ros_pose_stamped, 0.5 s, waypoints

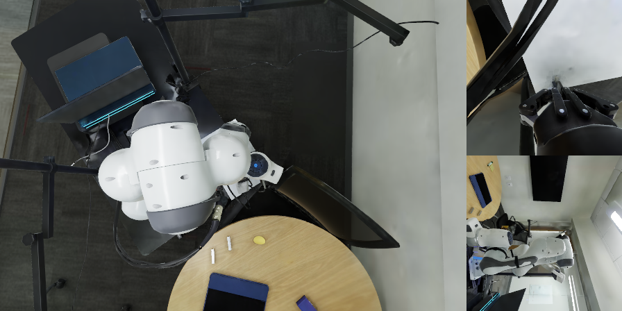R 163 318 29, 3 14 -99, -96 28 1, 9. Camera 162 189 1067, -10 6 -99, 57 82 -1
pose: {position: {x: 0.1629, y: 0.3177, z: 0.0289}, orientation: {x: -0.599, y: 0.798, z: 0.047, w: 0.051}}
gripper: {position: 0.0088}

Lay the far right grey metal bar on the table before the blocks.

pose: {position: {x: 0.2672, y: 0.1749, z: 0.0685}, orientation: {x: -0.325, y: 0.946, z: 0.003, w: 0.010}}
gripper: {position: 0.0000}
